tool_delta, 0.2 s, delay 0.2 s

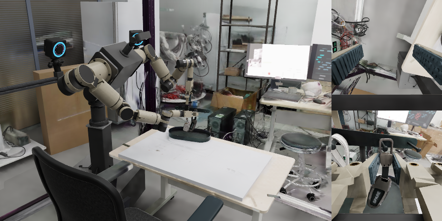R 197 713 1884, 61 29 74, 79 -19 -58, 21. L 175 738 2197, -3 100 -1, -31 -2 -95, 76. Camera 884, 0 34 94, 100 0 0

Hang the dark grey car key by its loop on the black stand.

R499495509500500500479
